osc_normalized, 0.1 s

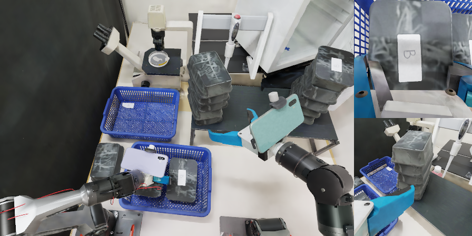R 256 -128 366, 75 51 -42, 57 -82 2, 126. L 170 128 59, 42 -18 -89, -7 -98 16, 121. Camera -81 7 915, 53 3 -85, 6 -100 0

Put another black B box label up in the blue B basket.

[0.000, 0.000, 0.000, 0.000, 0.000, 0.000, -1.00, 0.000, 0.000, 0.000, 0.000, 0.000, 0.000, -0.60]
